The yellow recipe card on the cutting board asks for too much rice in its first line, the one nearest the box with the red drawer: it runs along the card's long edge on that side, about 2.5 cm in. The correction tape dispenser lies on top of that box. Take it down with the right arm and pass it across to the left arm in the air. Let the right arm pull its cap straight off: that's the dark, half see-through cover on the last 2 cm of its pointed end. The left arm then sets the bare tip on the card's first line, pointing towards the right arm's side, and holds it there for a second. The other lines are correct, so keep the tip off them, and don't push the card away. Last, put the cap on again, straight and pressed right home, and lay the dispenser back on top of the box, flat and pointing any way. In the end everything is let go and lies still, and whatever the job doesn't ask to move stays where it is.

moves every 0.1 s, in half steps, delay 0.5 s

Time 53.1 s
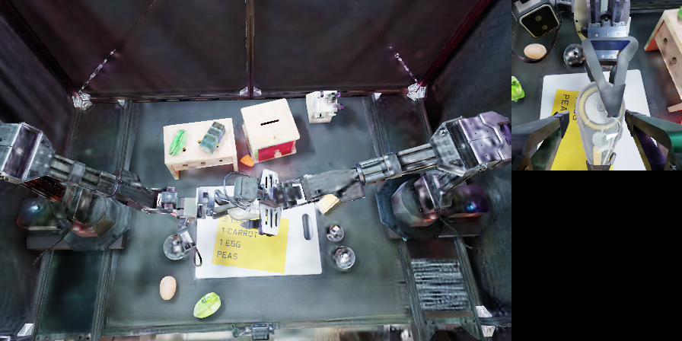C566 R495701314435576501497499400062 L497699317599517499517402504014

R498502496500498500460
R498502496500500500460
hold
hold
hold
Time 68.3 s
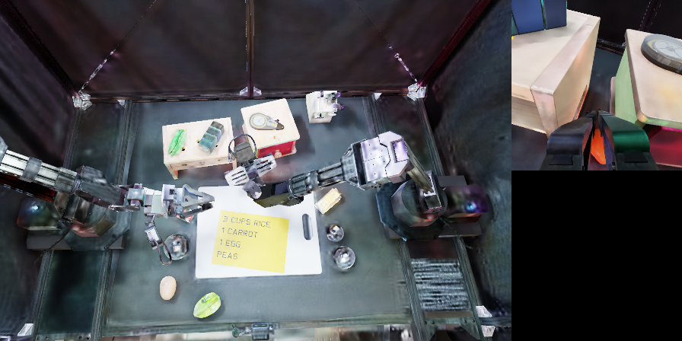C566 R494733372473545585408514463000 L478696318599517500517402504039

hold
R502502500
R504502502
R506502502
R508502502
R508506502
R506508502
R506512502
R506516502
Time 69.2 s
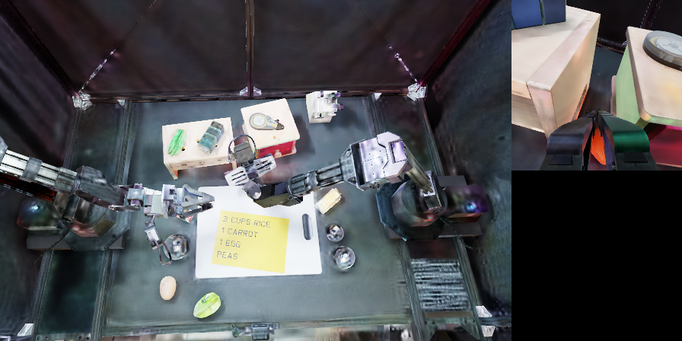C566 R494733372473545585408514463000 L478696318599517500517402504039

R506518502
R508522502
R510526503
R508530502
R508534502
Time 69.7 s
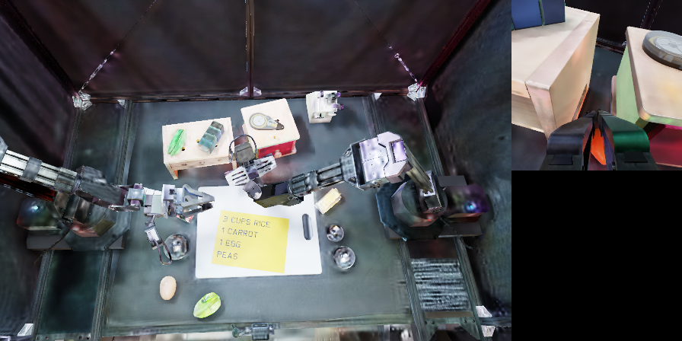C566 R494733372472545585408512463000 L478696318599517500517402504039

R510532503
R508530502
R508530502
R508532502
R508530502
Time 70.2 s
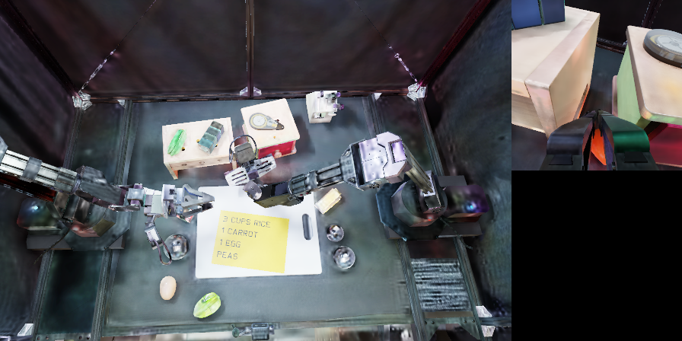C566 R494734372472545585408512463000 L478696318599517500517402504039

R508528502
R510526503
R500500500500500500500
hold
hold
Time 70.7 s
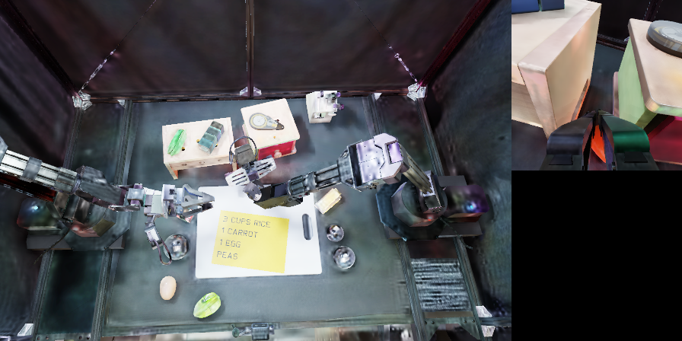C566 R494736372472544585408512463000 L478696318599517500517402504039

hold
R504508498
R504508494
R508512492
R511514489
R511514487
R511516483
R513516481
R513516481
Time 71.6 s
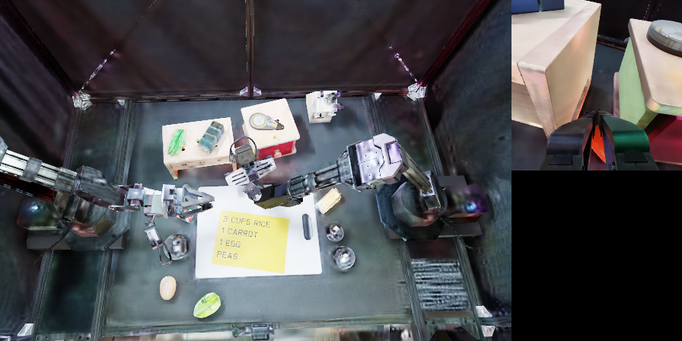C566 R494736373471544585408511463000 L478696318599517500517402504039

R513516477
R515516477
R515516481
R515516481
R515516481
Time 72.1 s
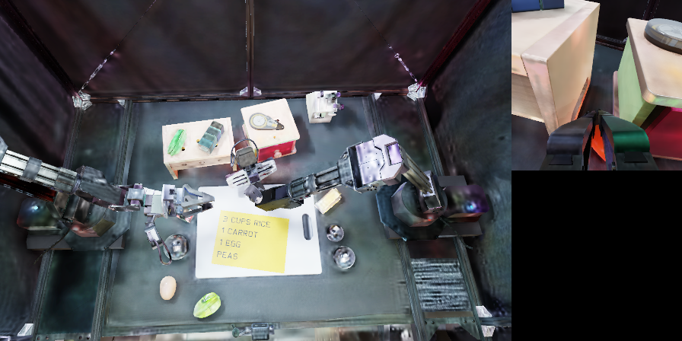C566 R495736370471543586408511463000 L478696318599517500517402504039

R515516481
R517518481
R515518477
R515518479
R515518477
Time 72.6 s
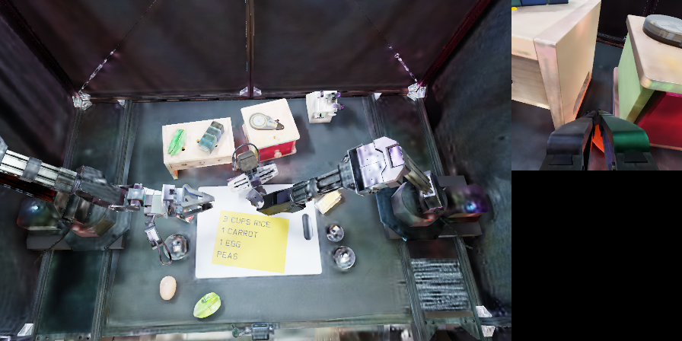C566 R496737368471543586408511463000 L478696318599517500517402504039

R517520477
R515520477
R517520477
R519520479
R519520481
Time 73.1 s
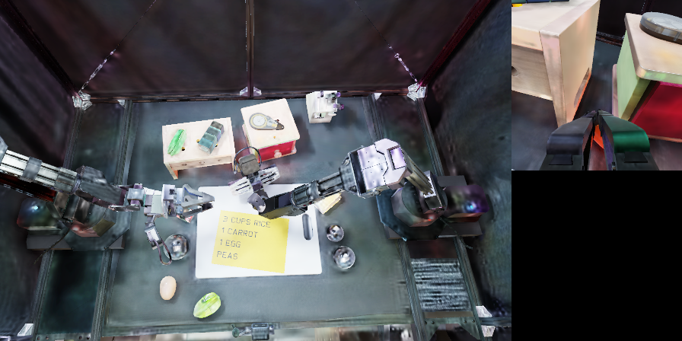C566 R497736365471543586408511463000 L478696318599517500517402504039

R517520481
R519520479
R519520483
R517516487
R513512487
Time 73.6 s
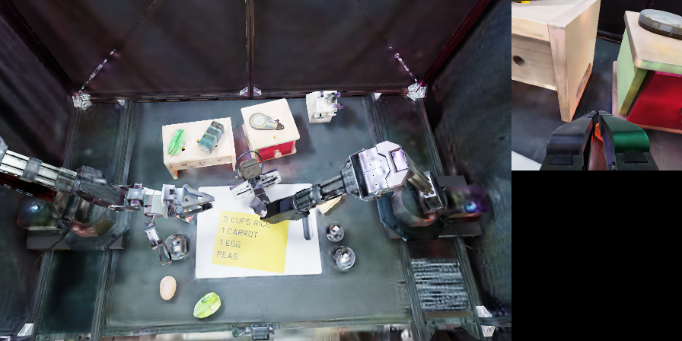C566 R497737362470543585408511463000 L478696318599517500517402504039

R511512491
R508512494
R508510494
R508510496
R508510496
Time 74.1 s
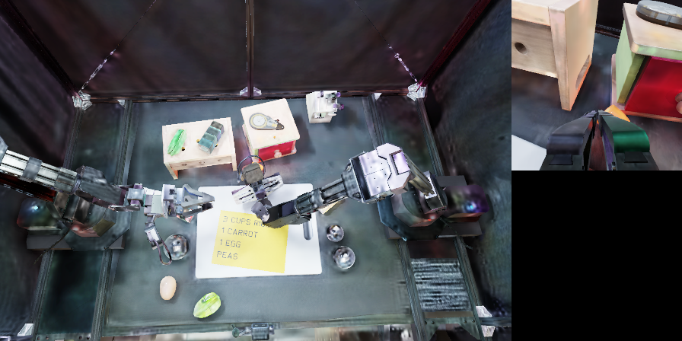C566 R499738359471544585408511463000 L478696318599517500517402504039

R508510498
R506508498
R504506498
R502506500
hold
hold
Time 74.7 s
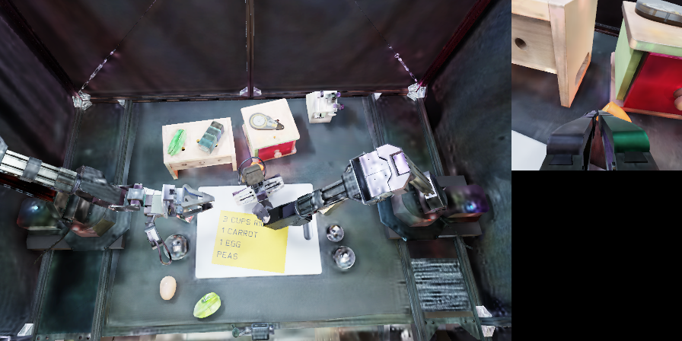C566 R500739359472544585408511463000 L478696318599517500517402504039

hold
hold
hold
hold
hold
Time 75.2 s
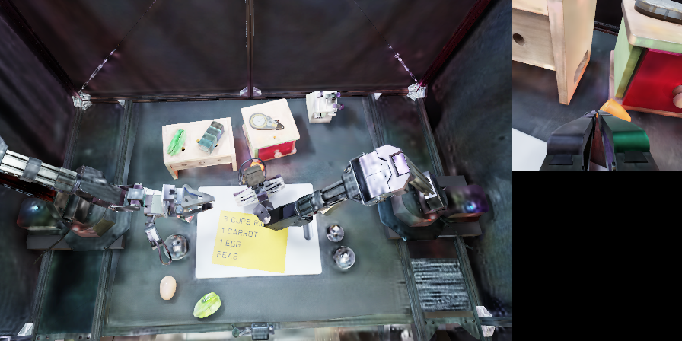C566 R500739359472544585408512463000 L478696318599517500517402504039

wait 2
R503494490
R505490480
R514482473498504504500
R518478471498508506500
R515474477498508506500
R515476487495512510540
R516480497493516512540
R516484501491516512540
R516484501491516512532
R510482503495510510519
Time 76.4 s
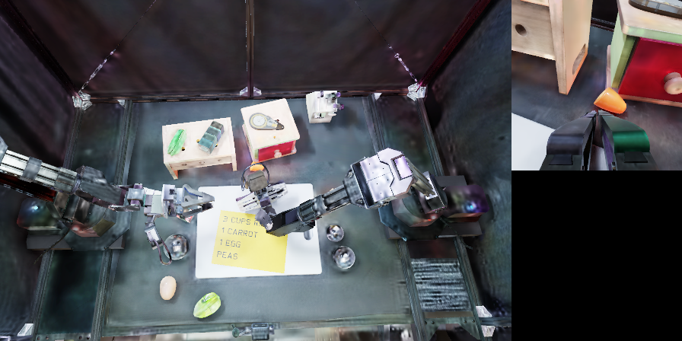C566 R503739354474545586407512466000 L478696318599517500517402504039

R510484503495512510508
R512484503495514510500
R510484503496512508500
R502482502496506506500
R498482502498502506500
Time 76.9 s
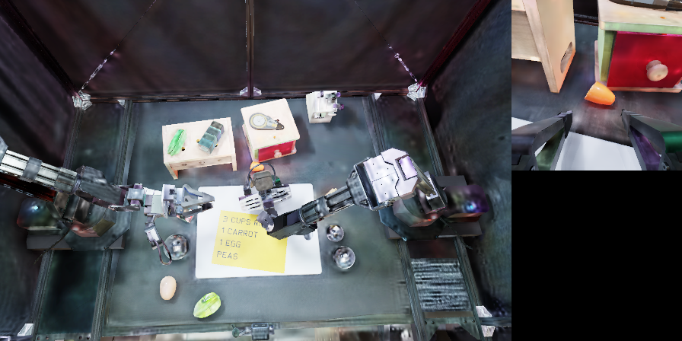C566 R507738353481547586403504476061 L478696318599517500517402504039

R496484500
R498486502
R496484502
R498488502
R500494502
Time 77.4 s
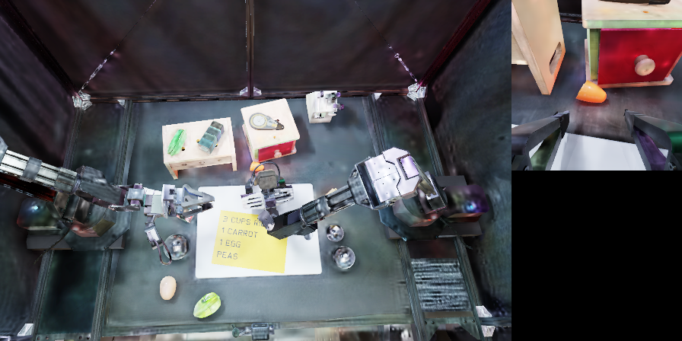C566 R509738353484548586402502481062 L478696318599517500517402504039

hold
hold
hold
R498502506500504500500
R495504510
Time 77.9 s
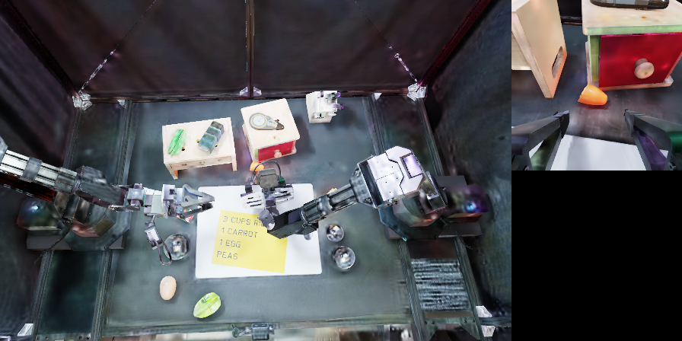C566 R509736353483549586402500481062 L478696318599517500517402504039

R497504512500506500500
R493506514500506500500
R493510514500508498500
R491514516500508498500
R493514516500508498500
R493516514500506498500
R493516516
R495516518500506498500
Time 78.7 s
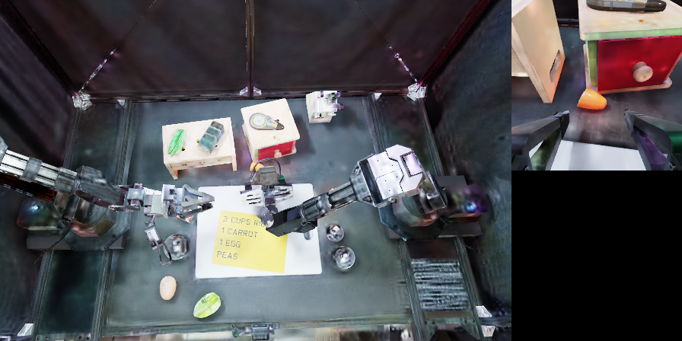C566 R508736354485549586401498484062 L478696318599517500517402504039

R493516514
R493516516
R495516516500504498500
R495516516
R493514514
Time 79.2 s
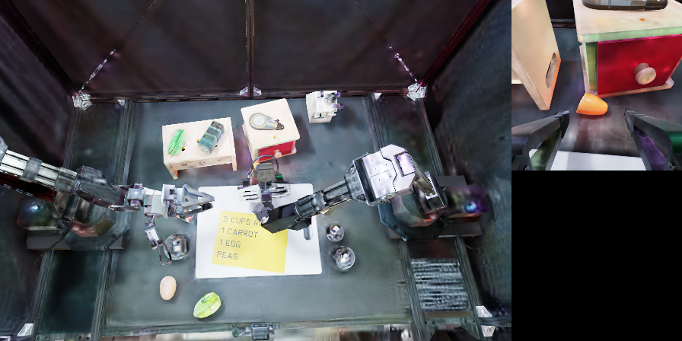C566 R508737357489549587401498489062 L478696318599517500517402504039

R493514514
R493516516
R493516518
R495516516
R495514516
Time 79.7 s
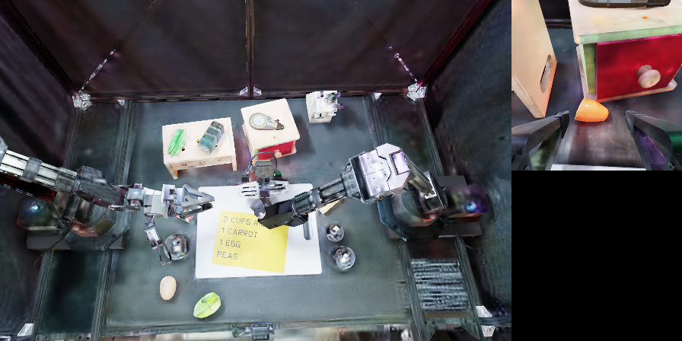C566 R507739361492549587400498491062 L478696318599517500517402504039

R495516514
R495518512
R496518506
R496518502
R496518502
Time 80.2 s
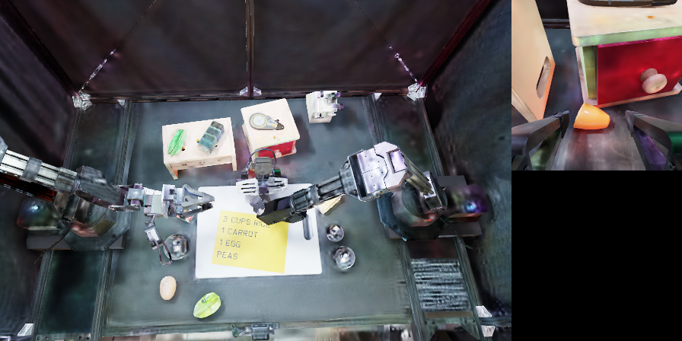C566 R507740363492549587400498491062 L478696318599517500517402504039

R494516502
R496516502
R496514502
R494512502
R496510502
